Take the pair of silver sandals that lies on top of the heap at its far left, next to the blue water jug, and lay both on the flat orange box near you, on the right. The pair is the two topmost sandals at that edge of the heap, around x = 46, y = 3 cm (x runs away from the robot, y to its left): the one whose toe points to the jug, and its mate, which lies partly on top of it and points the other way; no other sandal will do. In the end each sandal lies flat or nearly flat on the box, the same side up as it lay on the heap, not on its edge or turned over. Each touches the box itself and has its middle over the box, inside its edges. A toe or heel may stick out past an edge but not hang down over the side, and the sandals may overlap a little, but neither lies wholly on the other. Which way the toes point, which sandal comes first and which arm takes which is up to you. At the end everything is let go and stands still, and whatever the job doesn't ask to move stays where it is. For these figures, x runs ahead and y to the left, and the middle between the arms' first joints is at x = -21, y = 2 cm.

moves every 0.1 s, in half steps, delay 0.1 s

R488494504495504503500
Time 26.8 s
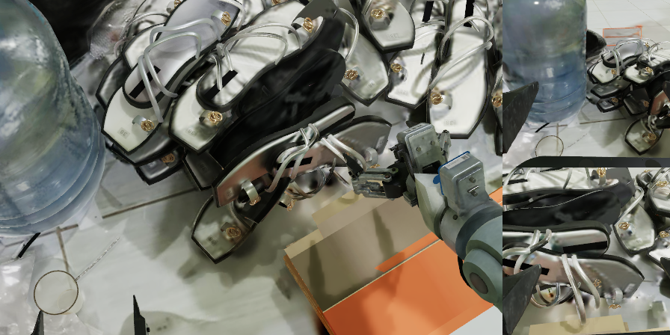C571 R539745346463560571589499546101e617687219 L451708284485529595599498516102e481650131

R475490511491508503500
R451472522487514508500
R434466527479518512500e447544558
R422460533476520515500e504526628
R422458538479520512500
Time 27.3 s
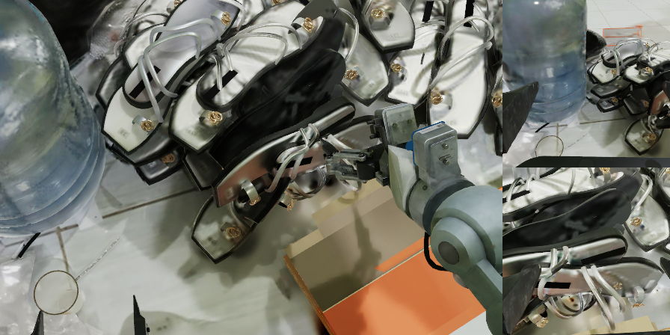C571 R530743349468568566593512534101e607694227 L451708284485529595599498516102e481650131

R424464534478518510500
R420470533475518511500e444522619
R425474536475520511500e418522597
R423476536477522511500
R424484534475522511500
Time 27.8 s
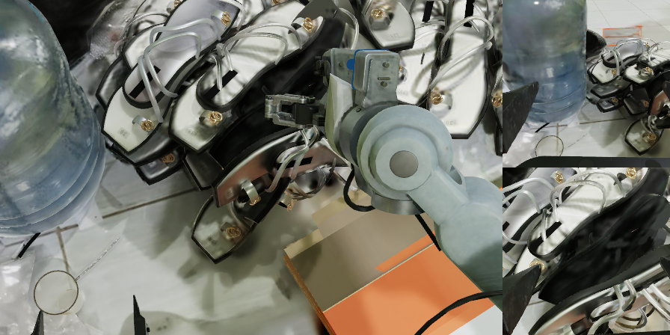C571 R509734358472580553596528508101e594700258 L451708284485529595599498516102e481650131

R426488533473522512500e402502573
R429490536475522513500e423488582
R431494536475522511500
R423502529473522512500
R426504533473522510500e434470573
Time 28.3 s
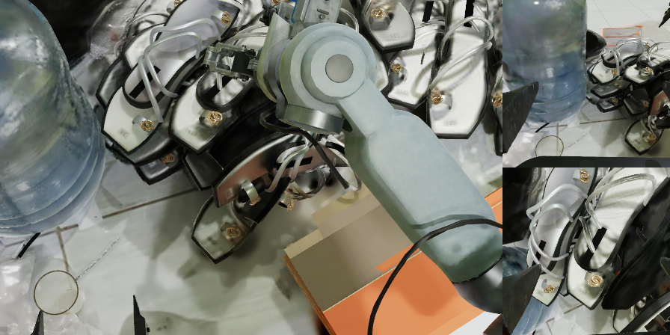C571 R490732365472588539591538481101e571699273 L451708284485529595599498516102e481650131

R460506520484512505500e487474565 Le500500500
R465506524486512504500
R475510513489510503500e489480539 Le500500500
R453504516483512507500e477470551
R476508515489510503500e493476542 Le500500500
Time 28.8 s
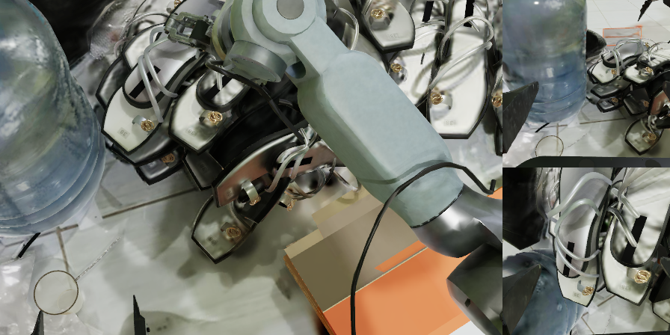C571 R479734370470591529585539464101e562693286 L451708284485529595599498516102e481650131

R455512521485512506500
R470514513488508504500e486476535 Le500500500
R485504506495504503500e509482530 Le500500500
R474514517489510503500
R467512512489508503500e484472535 Le500500500
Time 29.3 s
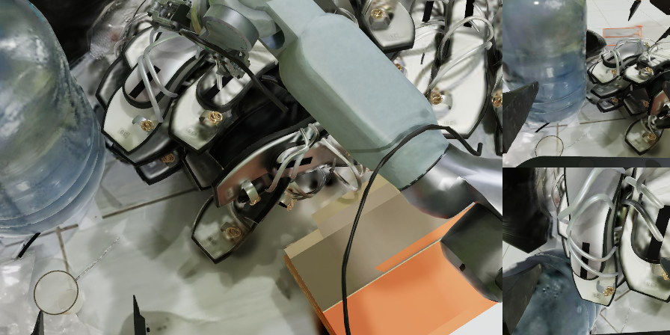C571 R472736373468592523580539454101e560687295 L451708284485529595599498516102e481650131

R456526517488510504500e479466537
R482528515494506500500e497476528 Le500500500
R468542513489508503500
R472544516492508504500
R480546508494504500500
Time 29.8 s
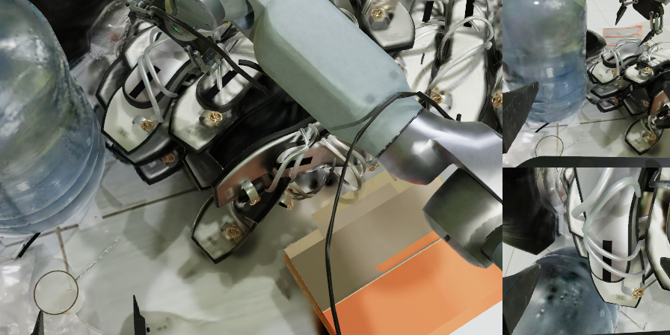C571 R462743377465592518575539446101e555681301 L451708284485529595599498516102e481650131

R497528503e506484521
R500508500e510488516
R505500504
hold
hold
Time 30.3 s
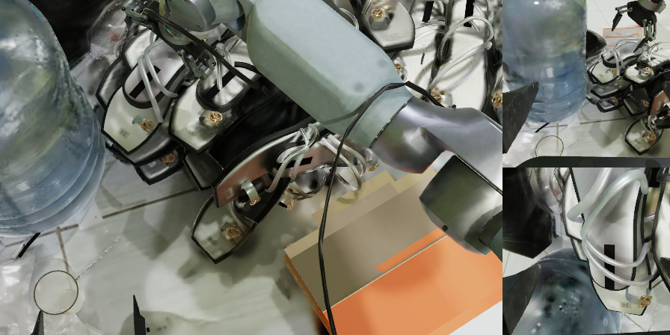C571 R462746377466593516575537445101e555677305 L451708284485529595599498516102e481650131

hold
Re518486521
Re534470538
R504500508e537460548
R503500505e533454547
R507502504e529450545
R508502507e526448544
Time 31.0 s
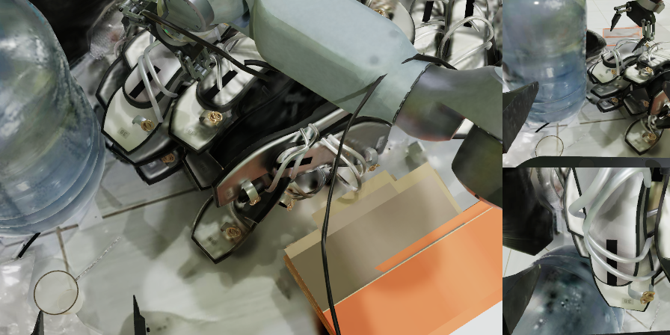C571 R461746377465592516574537444101e561671312 L451708284485529595599498516102e481650131

R506500506
R504500506
hold
hold
R497516501503498497500
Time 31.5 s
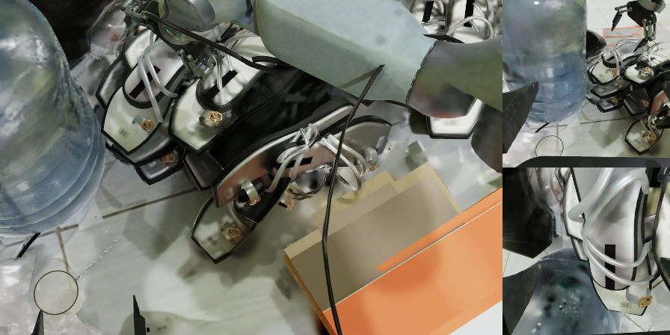C571 R462746377466593517575537445101e563665317 L451708284485529595599498516102e481650131

R493532502506494494500
R490542499506492494500
R493546502504494493500
R496544505502496494500
R494538504
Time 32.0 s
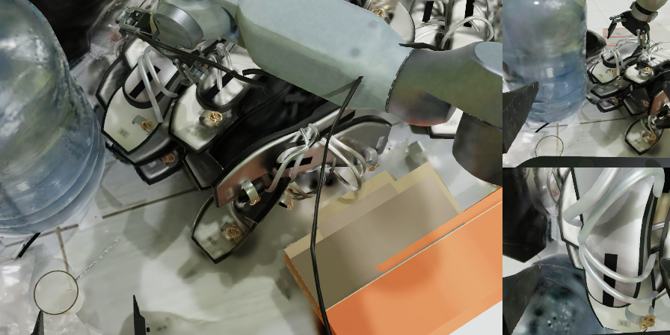C571 R459754378469593519579536450101e558666316 L451708284485529595599498516102e481650131

R498530508
R498524506
R497520503
R495520503
R497512501
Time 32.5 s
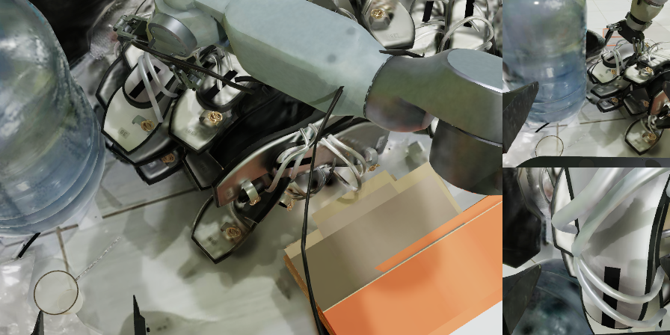C571 R458760379470593519579536451101e553666315 L451708284485529595599498516102e481650131

R502506501e498492506
R502502501500500500460e502492507
R504498506503500499460
R503498505500500500460
R497496503500500500460
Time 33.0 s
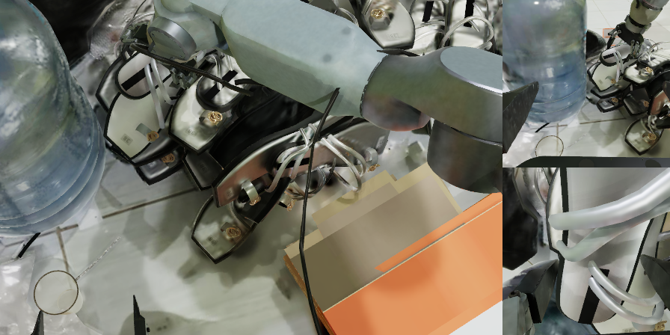C571 R458762379470594519579535451072e552665315 L451708284485529595599498516102e481650131

R497496503500500500460
R497498501500500500460
R497498501500500500460
hold
hold
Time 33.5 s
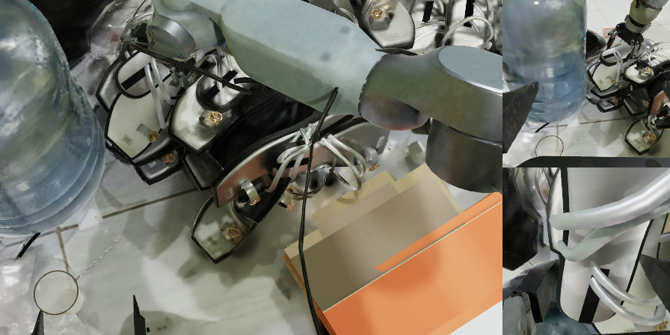C571 R458762379470594519579535450072e552664315 L451708284485529595599498516102e481650131

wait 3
R504492506
R508486513
R518480527504496499490
R524480535507494498490
R531480540510492495490
R529480539510490495490
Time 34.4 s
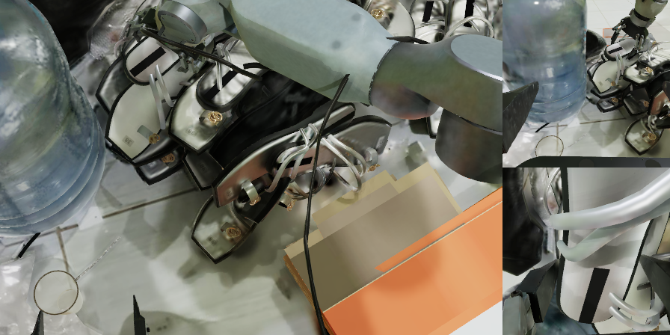C571 R462758385471593521581535454072e554663317 L451708284485529595599498516102e481650131

R529466535507492498490
R532454531
R534426518497504501490
R533402502494508504490
R543412470492506504490
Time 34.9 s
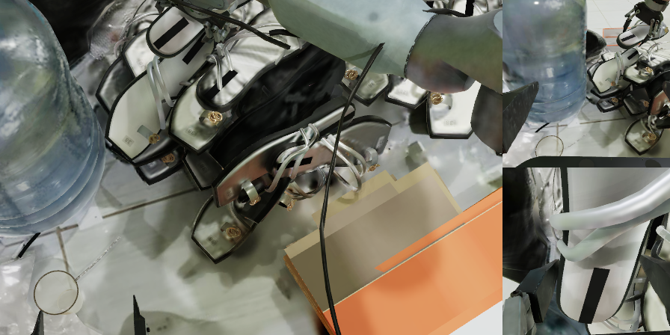C571 R473744391473594522582534454072e566659321 L451708284485529595599498516102e481650131

R556438438491504501490
R562470413492504499490
R561486402492502498490
R561492398490500497490
R562492400490502497490e580522469
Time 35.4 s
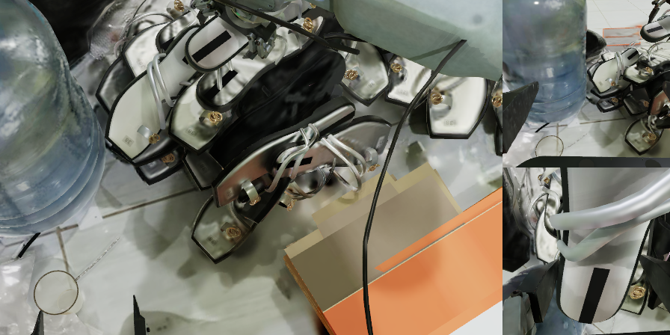C571 R488736375476596517580529448072e587659320 L451708284485529595599498516102e481650131

R565492404492502498490e578520467
R563494403492502498490
R565496404492502498490
R564498401490502497490
R568504400490502497490
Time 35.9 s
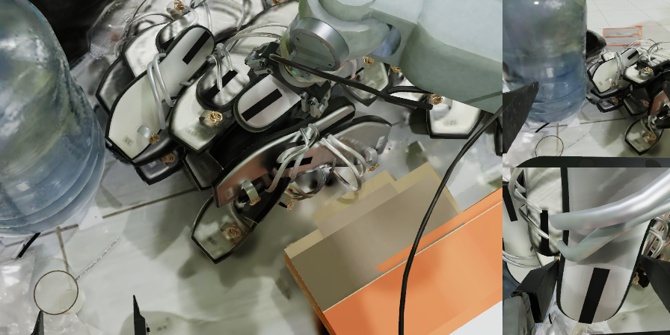C571 R506735352480597510579522443072e606661313 L451708284485529595599498516102e481650131

R567508404490502497490
R569516405490504497490
R567520404491504495490
R567526404491504495490
R565532405490502497490
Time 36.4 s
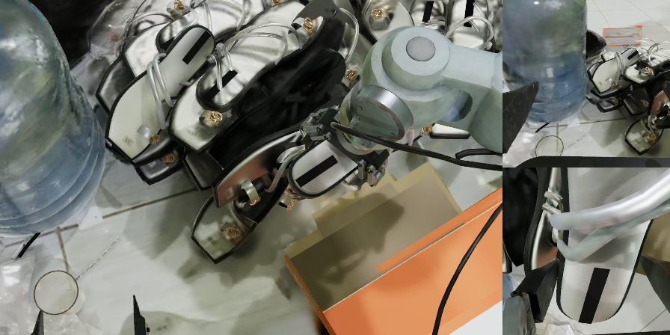C571 R526740327484599503577514438072e625659302 L451708284485529595599498516102e481650131

R569538405489502496490
R568542407489504494490
R567544406489504494490
R567544406491504495490
R568546407491504495490
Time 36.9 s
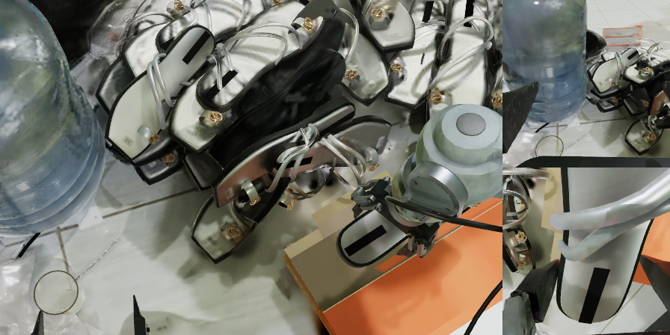C571 R541749308488599496575507435072e636655292 L451708284485529595599498516102e481650131

R569546405489502494490
R567552412489504494490e533492450
R560560419491504495490e526498452
R545570439492502498490
R535578459
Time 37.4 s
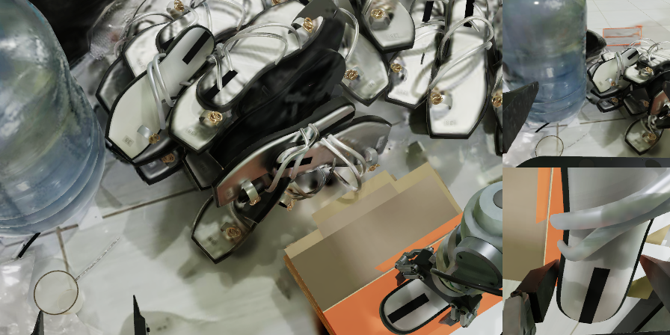C571 R556762288491599490573500432072e645653281 L451708284485529595599498516102e481650131

R523568476
R514554482
R509538492
R508532494e495522484
R506518496e497516484
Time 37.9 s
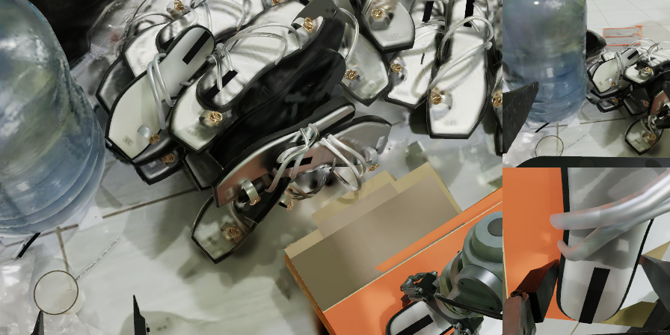C571 R560777284491599489574499432072e644657278 L451708284485529595599498516102e481650131

R503506497
hold
hold
hold
R501502498501500498517
R501502498501500498517
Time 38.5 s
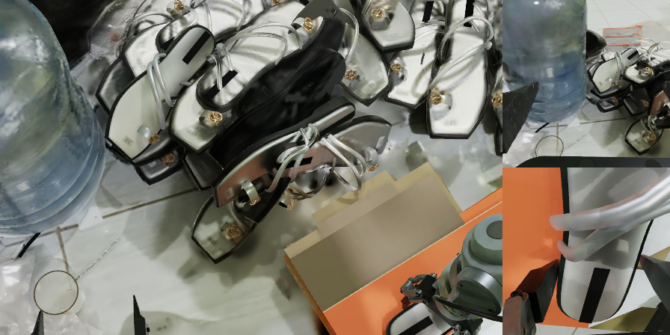C571 R560777284492599488573498432072e644658277 L451708284485529595599498516102e481650131

R501500498500500500515
R503500497500500500505
hold
hold
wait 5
R500480500501500503500
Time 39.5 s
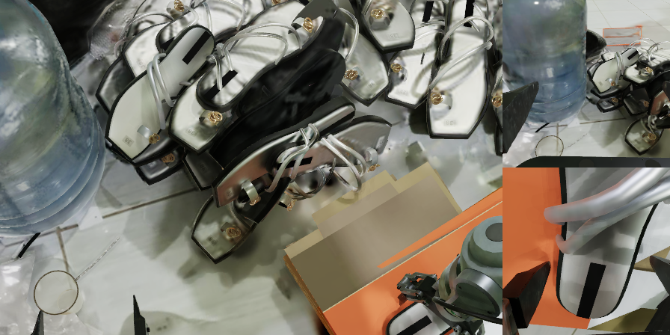C571 R560778283492599489573498432087e644657276 L451708284485529595599498516102e481650131

R500462500505500504500
R492430506511500510500
R483406507517500514500
R456408524517500512500
R427420535517500512500
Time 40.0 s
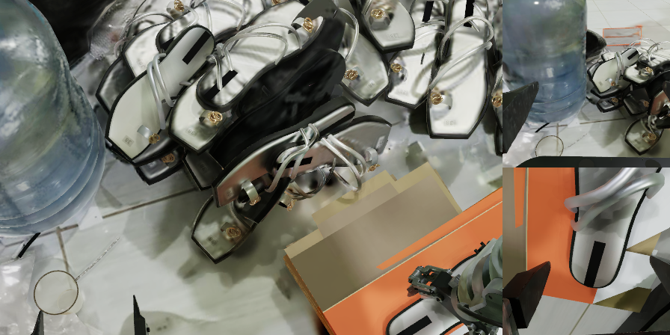C571 R559763285486599497573508432087e649649276 L451708284485529595599498516102e481650131

R409432554521500513506
R405442557519500513506
R403448559517500512507e461566510
R406450562518500510500e454570512
R405454559518500510505
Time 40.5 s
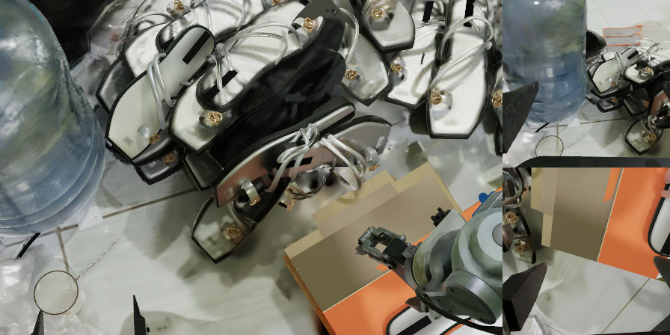C571 R538748297477597513571526435094e643658279 L451708284485529595599498516102e481650131

R404456561518500510500
R404464561516500508505
R404470561516502508500e421570523
R404478563516502508500e415570516
R404484563513502506500
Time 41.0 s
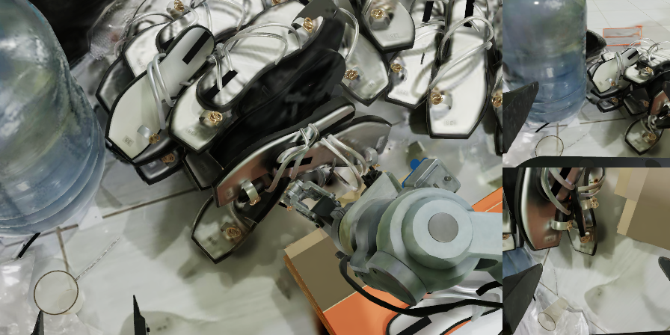C571 R511738313469591529568542440100e623675286 L451708284485529595599498516102e481650131

R404492568513502504500
R404496568513500504500
R408504562511500504500e407544507
R406506568512502502500e404544498
R406514562510504503500
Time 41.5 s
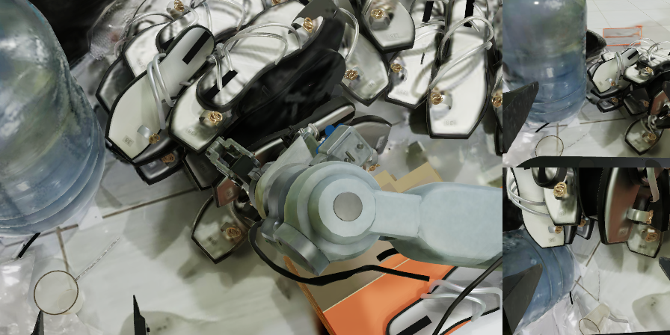C571 R488737328466586538566551445100e603685290 L451708284485529595599498516102e481650131

R407512566511502504500
R411518567512502502500
R411524566510502501500e407514501
R423542561508502501500e418514492
R435556559506502500500
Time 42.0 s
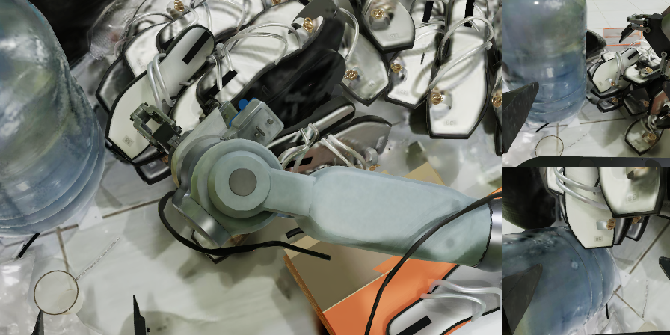C571 R461741344462580547563560450100e579691291 L451708284485529595599498516102e481650131

R456572551
R467578544
R486568531
R494550523
R498526512
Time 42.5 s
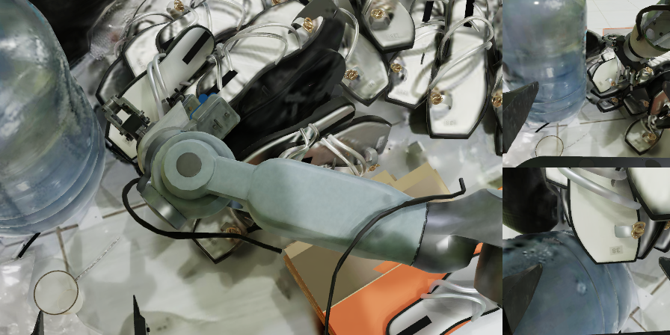C571 R453757353463579549563560451100e568692290 L451708284485529595599498516102e481650131

R501510504
hold
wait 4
Re507486523
Re512470548
R502498507e512460561
